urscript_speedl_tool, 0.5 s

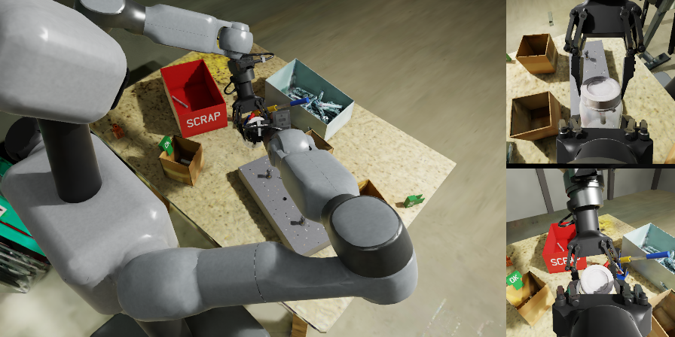R 16 785 761, -24 57 79, 96 4 27, 62. L 8 843 785, 22 86 -47, -93 3 -38, 69. Camera 1045, 0 79 61, 100 0 0

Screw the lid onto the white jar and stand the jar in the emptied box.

speedl(in_tool([0.001, -0.002, -0.001, -0.33, -0.01, 0.61]), a=5) # right
rq_move(193) # right
speedl(in_tool([0.000, 0.000, -0.001, 0.00, 0.00, 0.00]), a=5) # left
rq_move(173) # left
